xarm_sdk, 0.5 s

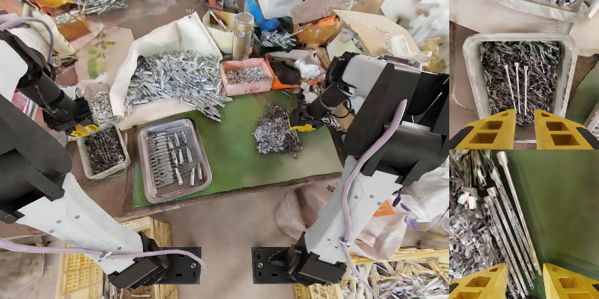R 399 -239 17, -1 31 -95, 1 -95 -31, 28. L 340 391 95, 0 1 -100, 49 -87 -1, 15. Camera 56 7 550, 44 0 -90, 0 -100 0
right.set_servo_cartesian([399.0, -239.0, 17.3, -162.0, 0.5, 0.7])
right.set_gripper_position(251)
left.set_servo_cartesian([339.9, 391.2, 94.5, -179.6, 0.0, 29.6])
left.set_gripper_position(133)

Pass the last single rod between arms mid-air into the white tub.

right.set_servo_cartesian([395.1, -234.2, 13.3, -161.5, 1.7, 0.7])
right.set_gripper_position(165)
left.set_servo_cartesian([339.0, 390.1, 91.4, -179.6, 0.6, 29.6])
left.set_gripper_position(129)
